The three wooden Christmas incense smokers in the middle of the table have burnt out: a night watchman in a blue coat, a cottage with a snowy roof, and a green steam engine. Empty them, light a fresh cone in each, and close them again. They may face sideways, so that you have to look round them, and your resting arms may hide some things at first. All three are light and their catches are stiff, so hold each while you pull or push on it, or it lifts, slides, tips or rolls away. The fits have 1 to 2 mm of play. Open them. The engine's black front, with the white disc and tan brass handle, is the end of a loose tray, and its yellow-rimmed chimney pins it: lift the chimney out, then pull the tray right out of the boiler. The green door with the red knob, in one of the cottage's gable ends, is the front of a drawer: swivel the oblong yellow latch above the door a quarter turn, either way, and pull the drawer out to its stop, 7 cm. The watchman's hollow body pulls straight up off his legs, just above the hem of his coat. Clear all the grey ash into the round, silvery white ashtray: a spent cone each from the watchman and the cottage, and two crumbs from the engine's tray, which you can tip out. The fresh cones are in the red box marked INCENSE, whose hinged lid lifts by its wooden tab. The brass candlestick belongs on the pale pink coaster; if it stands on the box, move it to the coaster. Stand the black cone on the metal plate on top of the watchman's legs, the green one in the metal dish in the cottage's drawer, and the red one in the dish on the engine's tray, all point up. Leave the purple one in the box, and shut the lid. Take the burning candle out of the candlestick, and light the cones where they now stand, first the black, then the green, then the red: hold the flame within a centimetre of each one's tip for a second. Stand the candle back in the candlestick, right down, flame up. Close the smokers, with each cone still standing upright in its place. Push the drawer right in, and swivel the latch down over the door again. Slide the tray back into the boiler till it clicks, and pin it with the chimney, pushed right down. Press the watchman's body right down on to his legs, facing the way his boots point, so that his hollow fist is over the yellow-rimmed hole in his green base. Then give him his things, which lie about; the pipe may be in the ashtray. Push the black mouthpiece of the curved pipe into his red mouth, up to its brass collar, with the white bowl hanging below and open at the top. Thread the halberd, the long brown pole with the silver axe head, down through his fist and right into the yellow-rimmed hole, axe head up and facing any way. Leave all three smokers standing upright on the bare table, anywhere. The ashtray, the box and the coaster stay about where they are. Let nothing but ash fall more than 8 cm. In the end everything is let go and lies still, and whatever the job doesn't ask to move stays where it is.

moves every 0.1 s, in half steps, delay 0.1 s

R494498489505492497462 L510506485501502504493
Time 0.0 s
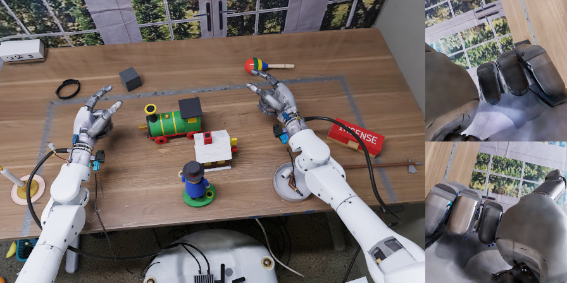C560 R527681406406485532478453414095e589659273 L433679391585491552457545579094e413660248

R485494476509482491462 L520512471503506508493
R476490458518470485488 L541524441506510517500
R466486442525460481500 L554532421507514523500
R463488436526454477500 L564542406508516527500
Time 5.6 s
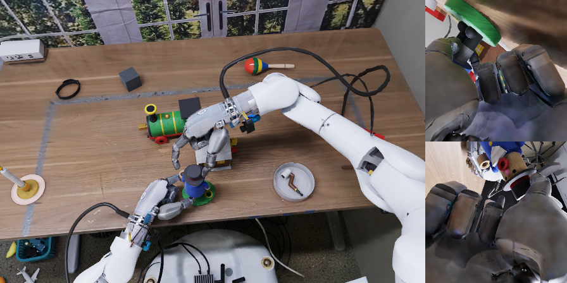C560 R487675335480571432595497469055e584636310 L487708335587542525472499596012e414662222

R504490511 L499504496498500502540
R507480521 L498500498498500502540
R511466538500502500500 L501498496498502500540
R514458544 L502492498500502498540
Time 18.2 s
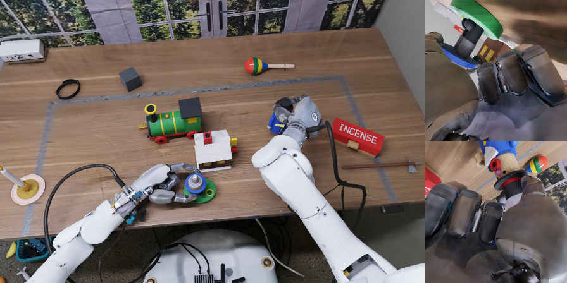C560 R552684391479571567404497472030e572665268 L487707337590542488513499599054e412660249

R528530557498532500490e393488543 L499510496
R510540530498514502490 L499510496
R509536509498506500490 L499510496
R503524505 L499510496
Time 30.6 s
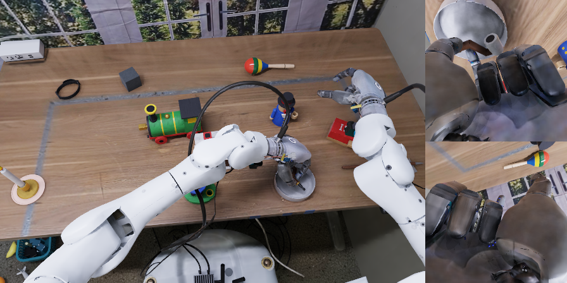C560 R579668391461578549425504434055e609649253 L558706340509597476559514579008e445650287

R468506481498488500478 L462480498500494500495
R441512463496478499493 L427464499500490500495
R420516452496470499500 L403452498500486500495
R406522442496464497500 L389442500500482498495
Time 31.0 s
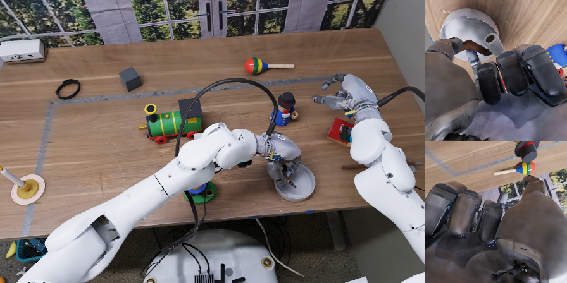C560 R567671385454578542436503424034e612647250 L545699340510597477554515583008e434651282

R404524437494462497500 L385440497500482498495
R400526437494462497500 L381444497500482500495
R400526437494462497500 L379446496500480500495
R398526436494462497500 L376456494500480500495
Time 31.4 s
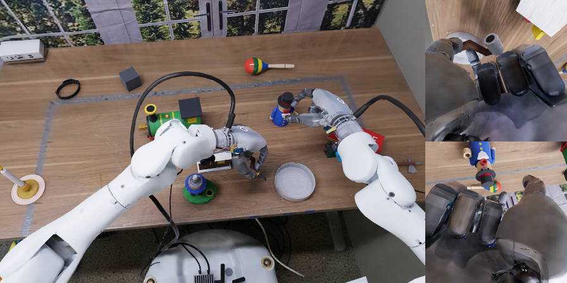C560 R550674374447580528456502410034e615643246 L525689340513597477544515589008e418652275

R400524437494462497500 L372466489500480500495
R398524436494462497500 L367482486500478500495
R398524438494462499500 L365494484500478500495
R395520442496460499500 L363506480500476502495
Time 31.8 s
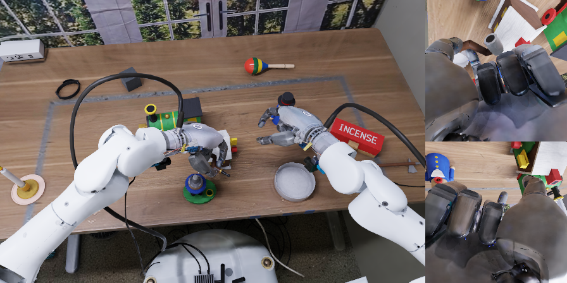C560 R529680361444582509482498402034e618640249 L500682338517596479531515594008e401647261

R399522443496462497500 L364512478500476502495
R399522443496462497500 L366524474500478502495e425422402
R397520442496462497500 L364534474497478504495e435412406
R410516452496468497500 L367548472497478506495
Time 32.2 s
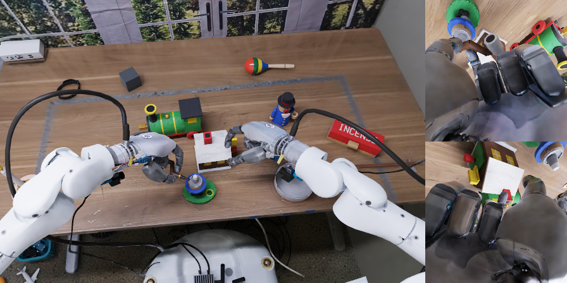C560 R506685347445583488512494401034e616640258 L471684334521596483514514598008e385634240

R421512458498472500500 L369558473497478504495
R444508471500480500500 L373572471495478503495e495474412
R462506482498486500500 L377580470495478503495e513510415
R481502493500492500500 L385580469496476497495
